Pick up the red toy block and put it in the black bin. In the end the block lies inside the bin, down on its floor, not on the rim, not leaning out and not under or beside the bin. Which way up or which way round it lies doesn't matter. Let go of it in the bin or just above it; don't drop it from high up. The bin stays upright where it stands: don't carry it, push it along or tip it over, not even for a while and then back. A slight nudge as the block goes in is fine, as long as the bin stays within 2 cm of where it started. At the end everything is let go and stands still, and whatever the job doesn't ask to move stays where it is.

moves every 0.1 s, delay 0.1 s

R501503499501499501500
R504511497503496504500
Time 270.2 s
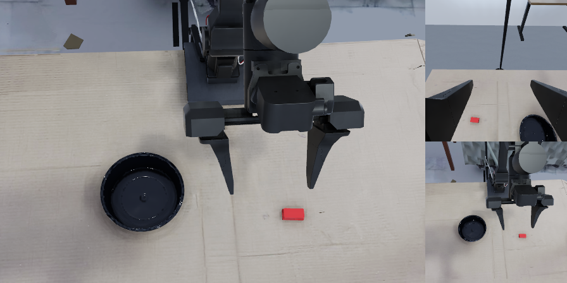C564 R524621296507562422400500491086

R509521495506492507500
R514532495510487511500
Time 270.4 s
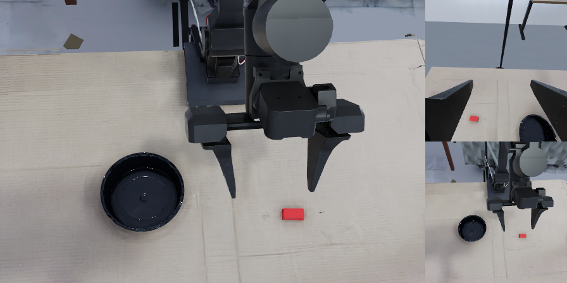C564 R526624296508565424401497487086

R518542495513483514500
R521550497515479517500
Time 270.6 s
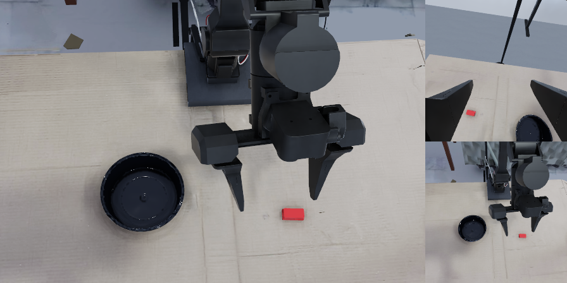C564 R529631295510571430403491477086

R523555500516475518500
R523558504516472518500
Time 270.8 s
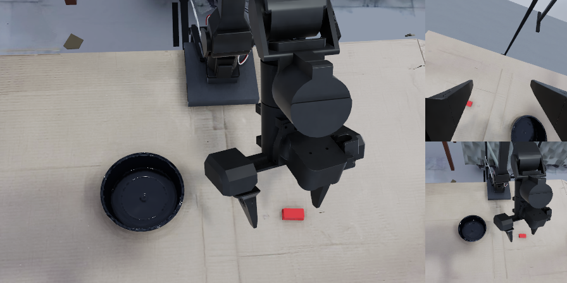C564 R533641294511579440409483461086

R524560508517470518500
R523561513518469517500
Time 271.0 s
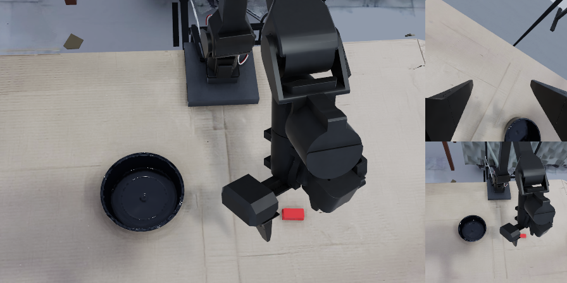C564 R537653295511587452422478442086

R521558518518468516500
R519555522517468514500
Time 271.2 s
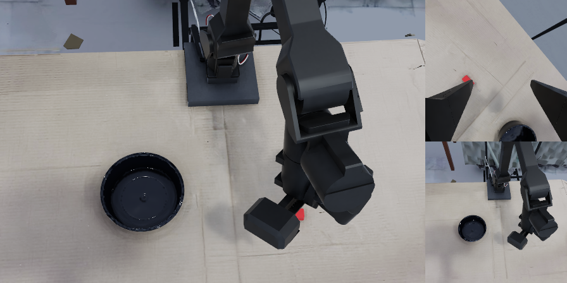C564 R542665299510593466439479423086

R516550524516469513500
R513544524515472511500
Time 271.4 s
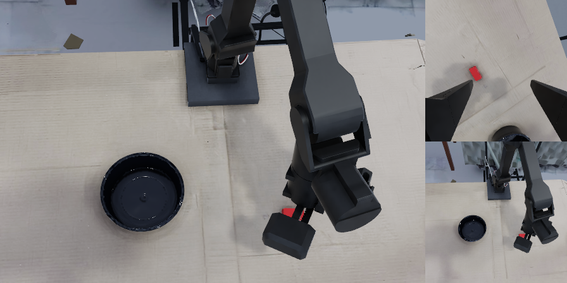C564 R545676303507598479460484410086

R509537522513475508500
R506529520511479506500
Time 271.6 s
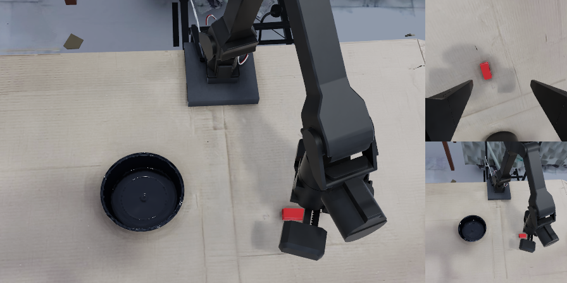C564 R548684308503599490479491403086

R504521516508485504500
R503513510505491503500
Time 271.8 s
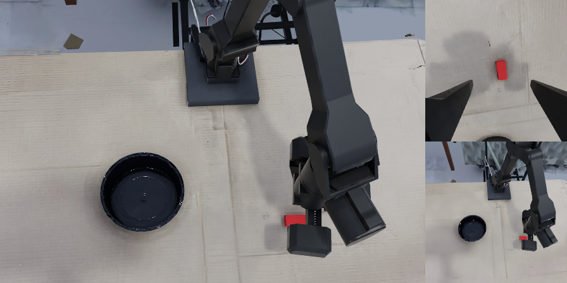C564 R549690313500600499495499400086

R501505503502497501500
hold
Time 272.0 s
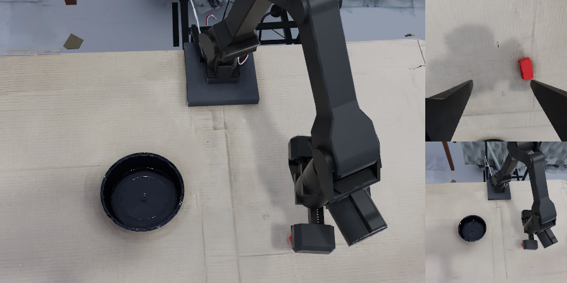C564 R549691314499600501497501400086

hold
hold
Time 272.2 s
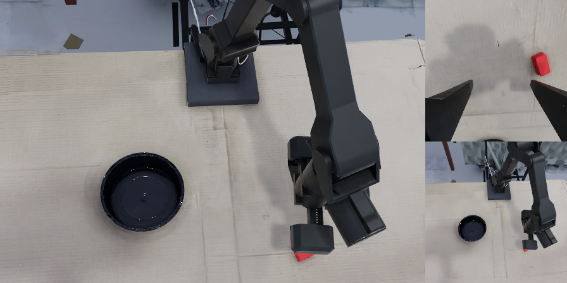C564 R549692314499600501497501400086

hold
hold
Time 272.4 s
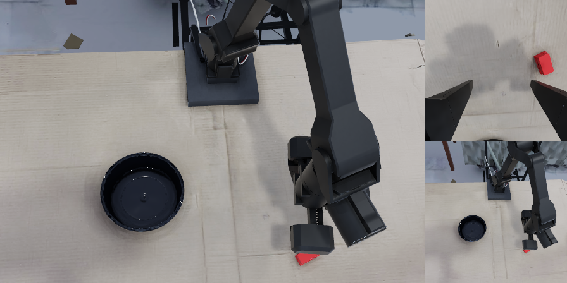C564 R549692314499600501497501400086

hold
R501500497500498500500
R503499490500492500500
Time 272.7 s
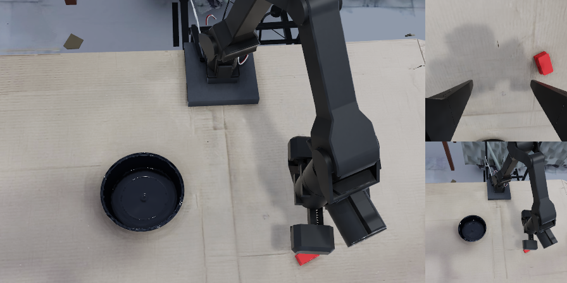C564 R549691313499600501497501400086

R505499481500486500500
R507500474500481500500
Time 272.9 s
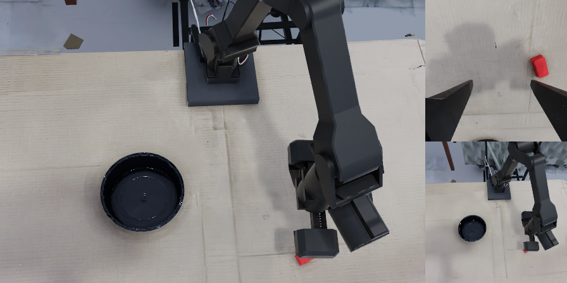C564 R550691311499600501504501400086

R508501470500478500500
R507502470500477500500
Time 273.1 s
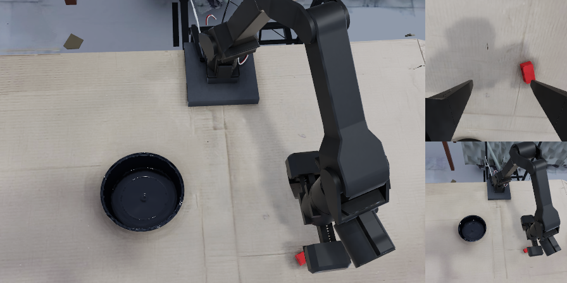C564 R551692305499600501518501402086

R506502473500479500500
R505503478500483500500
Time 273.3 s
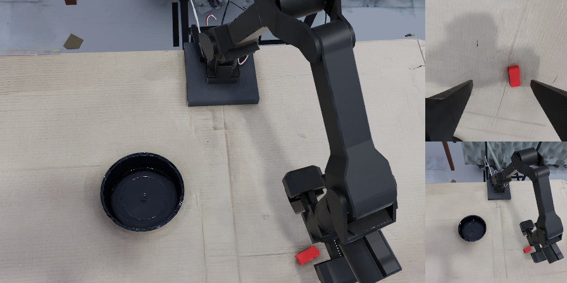C564 R552692299499600501534501406086

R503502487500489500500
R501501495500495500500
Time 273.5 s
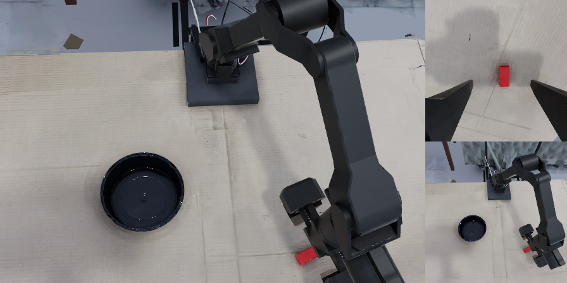C564 R553693295499600501543501410086

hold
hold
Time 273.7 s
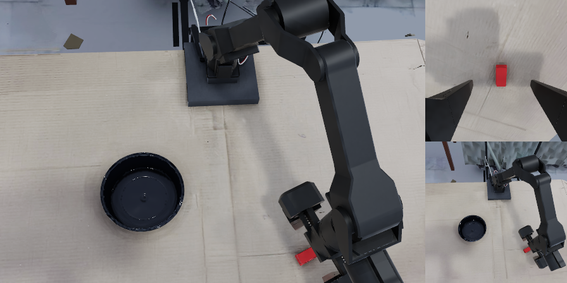C564 R553693294499600501546501411086

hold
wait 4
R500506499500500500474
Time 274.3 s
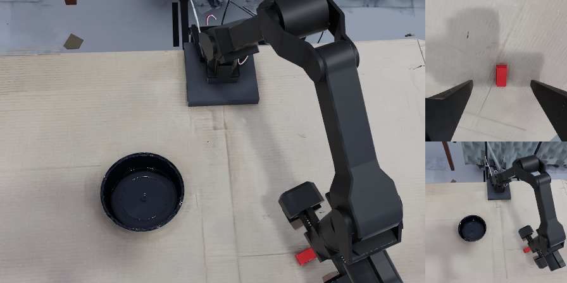C564 R553693295499600501546501411086

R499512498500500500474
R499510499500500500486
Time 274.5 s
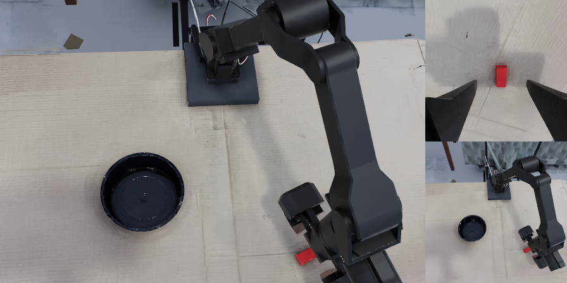C564 R553694294499600501546501411063

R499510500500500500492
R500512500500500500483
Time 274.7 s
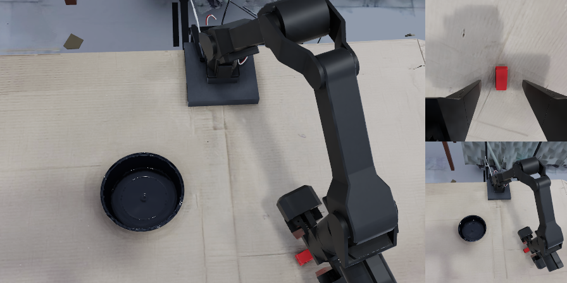C564 R553696294499600501546501411056

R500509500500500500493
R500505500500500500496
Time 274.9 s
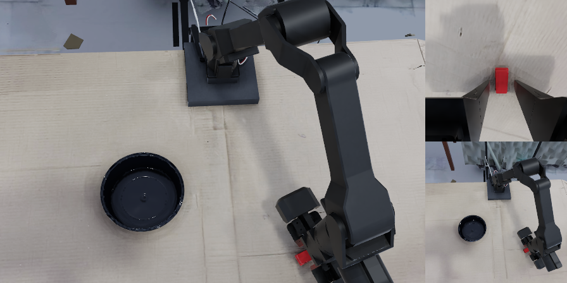C564 R553699294499600501546501411041

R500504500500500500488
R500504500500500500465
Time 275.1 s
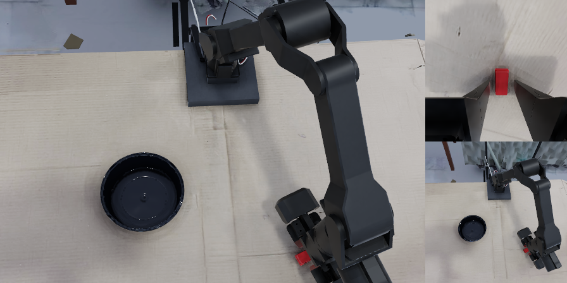C564 R553699294499600501546501411032

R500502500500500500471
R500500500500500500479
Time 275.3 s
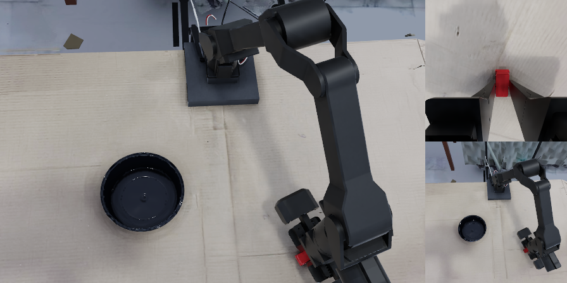C564 R553700294499600501546501411018

R500500500500500500485
R500500500500500500485
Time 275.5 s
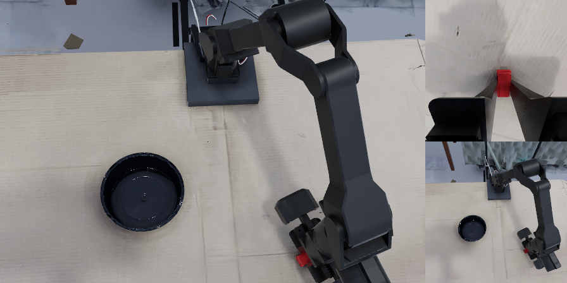C564 R553700294499600501546501411015

R500500500500500500485
R497489501
R494478502
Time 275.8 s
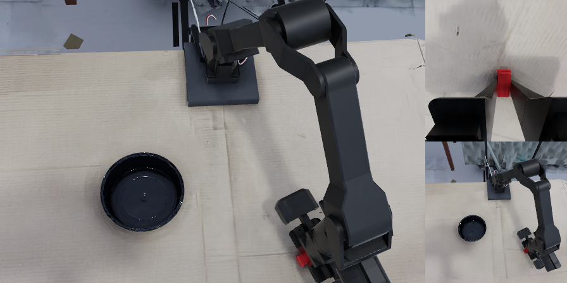C564 R553700294499600500546501411015

R480472507500505500490
R466472512500510500490
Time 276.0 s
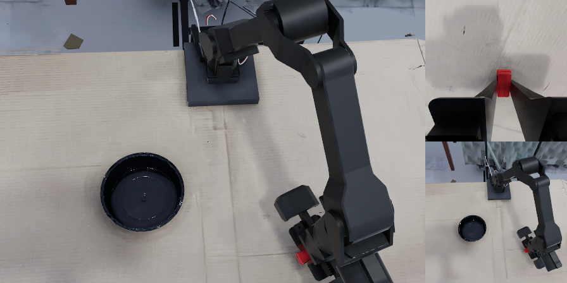C564 R551695295499600501545501411015

R459474514500513500490
R459473514500513500490
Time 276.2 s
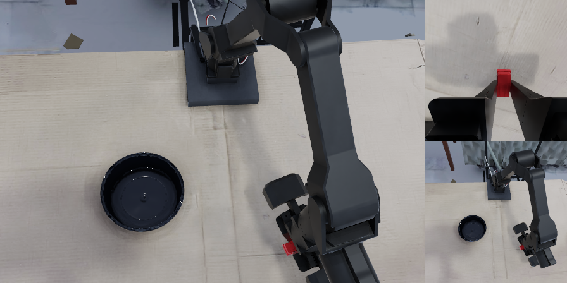C564 R544689297499600501538501407015

R459474515500513500490
R460473515500513500490
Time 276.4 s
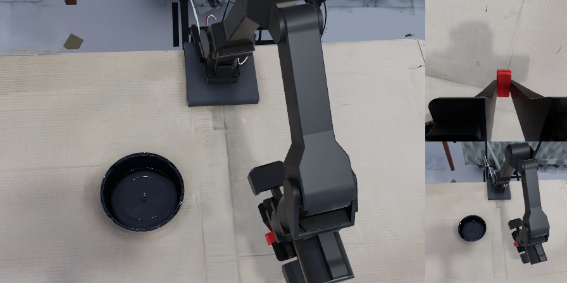C564 R536684300499600501529501404015

R460473515500513500490
R459474515500513500490
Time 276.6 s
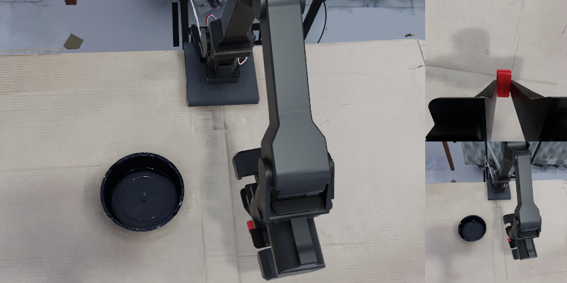C564 R527678303499600501521501402015

R459474515500513500490
R460473515500512500490
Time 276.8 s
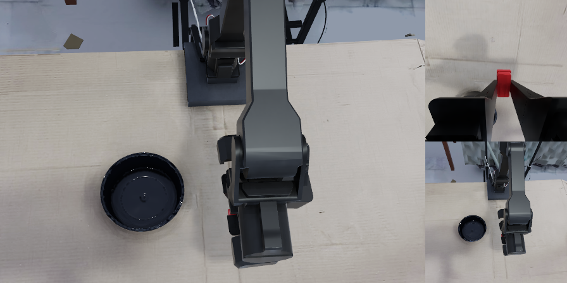C564 R519673306499600501511501401015

R476483508500507500490
R493495502
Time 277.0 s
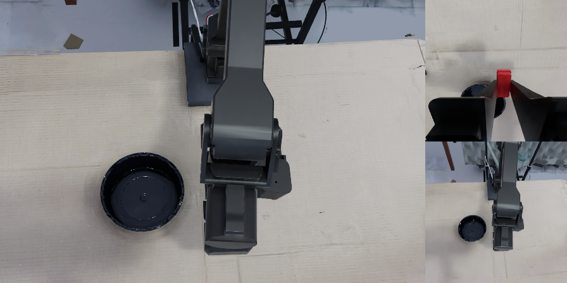C564 R512668309499600501503501400015

R501500499
hold
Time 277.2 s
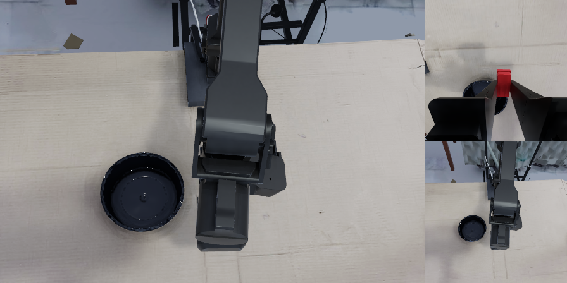C564 R511667309499600501503501400015

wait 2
R493507500500503500490
R474522501500510500490
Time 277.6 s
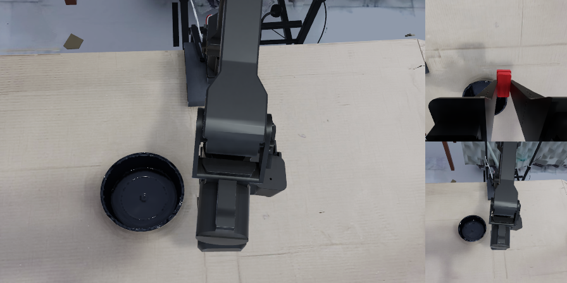C564 R511668309499600501503501400015

R453541506500518500490
R440553514500523500490
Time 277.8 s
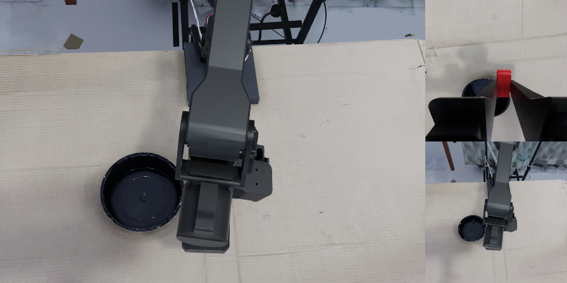C564 R504673309499600501494501400015

R440555524500524500490
R451547528500521500490
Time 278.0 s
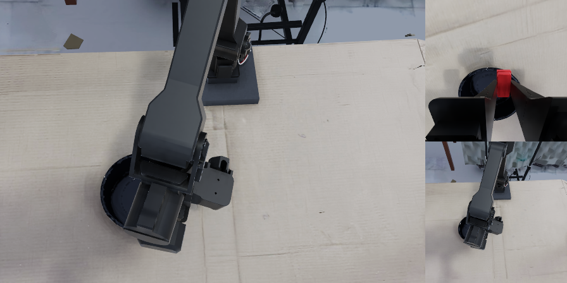C564 R492684313500600501478501403015

R470531522500514500490
R488513509500505500490
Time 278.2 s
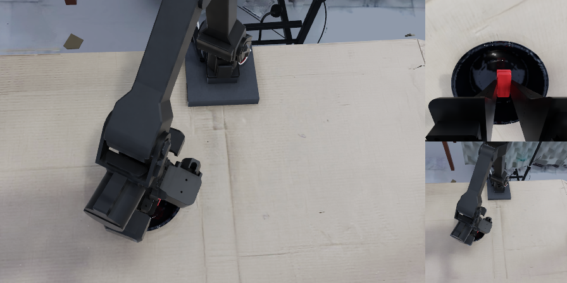C564 R483693318500600501465501406015

R498503502
hold
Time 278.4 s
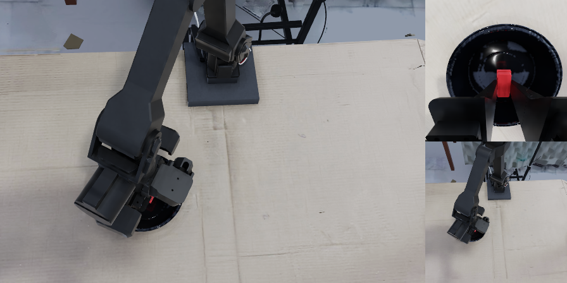C564 R482695320500600501462501408015

hold
hold
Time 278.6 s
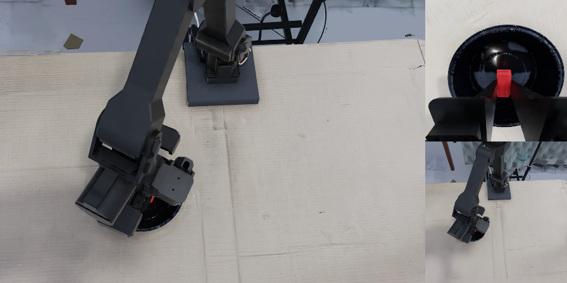C564 R482695320500600501462501407015

hold
R500506500
R500512500
R500513500
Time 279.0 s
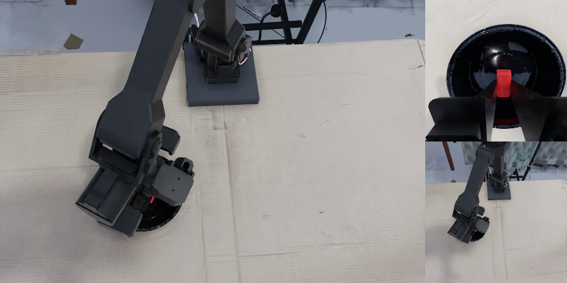C564 R482696320500600501462501407015

R500507500500501500521
R500502500500501500521
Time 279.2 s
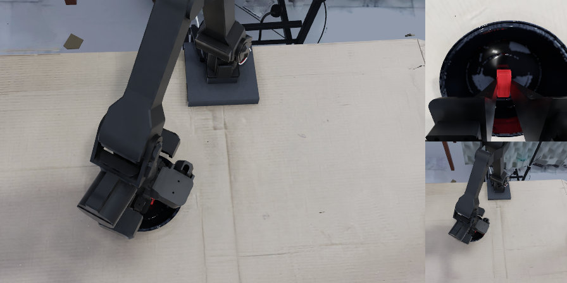C564 R482698320500600501462501407015

R500500500500500500520
hold
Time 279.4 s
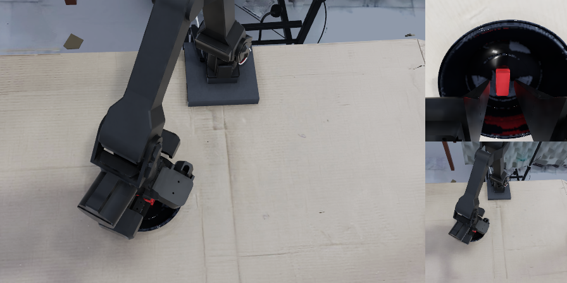C564 R482699320500600501462501408037

hold
hold
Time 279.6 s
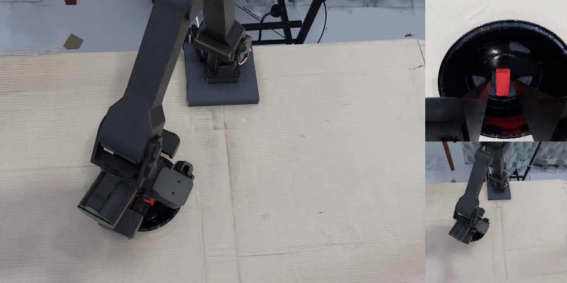C564 R482699320500600501462501408037

hold
R500480500500500500508
R500459500500500500508
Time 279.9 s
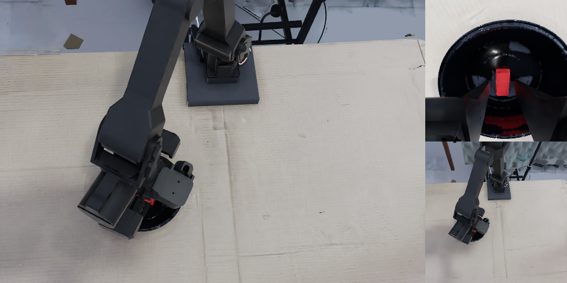C564 R482697320499600501462500408037

R500444500500500500521
R500441501500500500515
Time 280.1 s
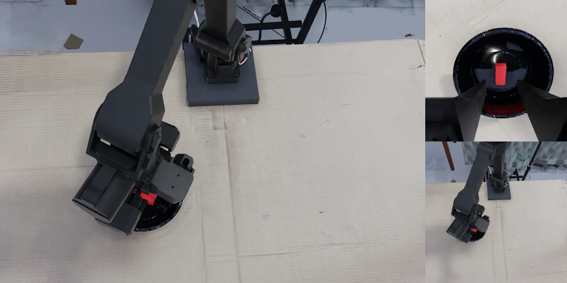C564 R482688320500600501462501408048

R500463500500500500508
R500488500
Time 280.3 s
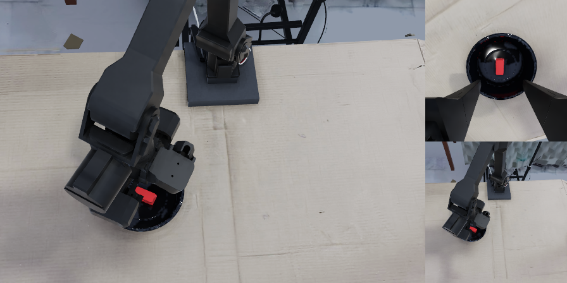C564 R482678320500600501462501408062

hold
hold
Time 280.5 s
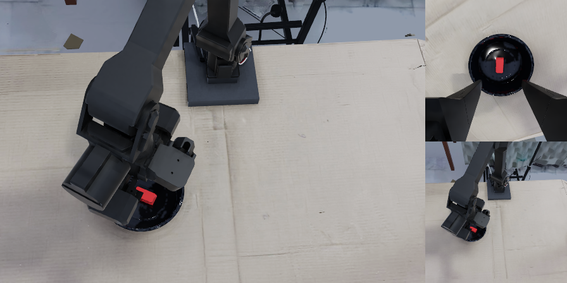C564 R482676320500600501462501408060

hold
hold
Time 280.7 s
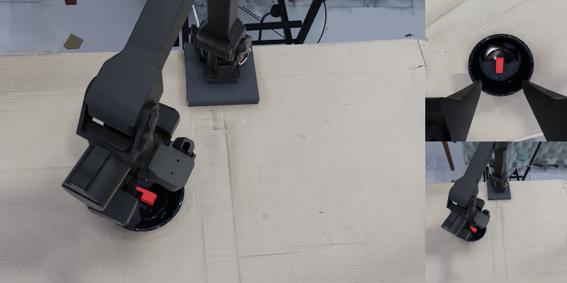C564 R482676319500600501462501408060

hold
hold
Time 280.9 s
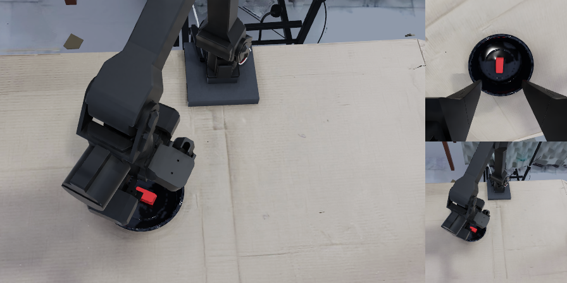C564 R482676319500600501462501408060

hold
hold
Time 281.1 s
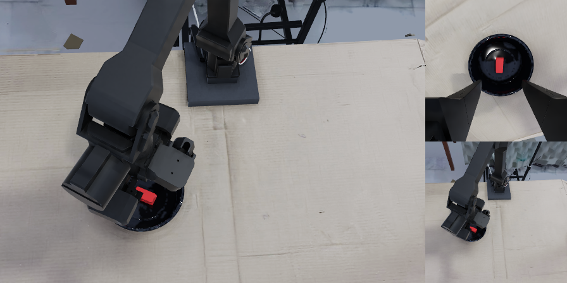C564 R482676319500600501462501408060

hold
hold
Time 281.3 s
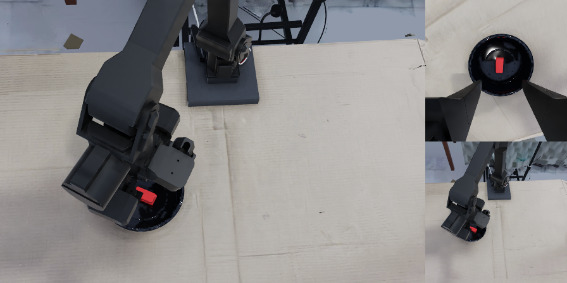C564 R482676319500600501462501408060

hold
hold
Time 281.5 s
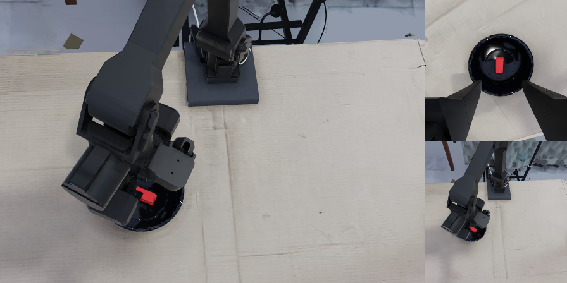C564 R482676319500600501462501408060

hold
